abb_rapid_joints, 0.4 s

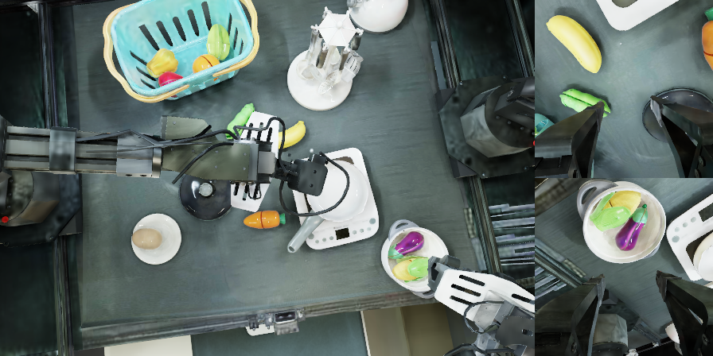R joints 55 2 16 -9 83 -2, -241 -267 153, 24 1 -97, 47 87 12, 50. L joints -7 22 -1 12 66 10, -9 15 92, 17 -8 -98, -91 37 -19, 45. Camera -132 11 712, 14 -2 -99, -14 -99 0
T_ROB_R: MoveAbsJ [55.3,2.1,15.5,-8.6,82.8,-2.4], vmax, fine, tool0;
T_ROB_R: g_MoveTo 50.1;
T_ROB_L: MoveAbsJ [-7.2,22.3,-1.4,11.6,65.6,10.0], vmax, fine, tool0;
T_ROB_L: g_MoveTo 45.2;

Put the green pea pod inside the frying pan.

T_ROB_L: MoveAbsJ [0.2,15.7,12.1,17.5,54.2,-34.4], vmax, fine, tool0;
T_ROB_L: g_MoveTo 45.8;
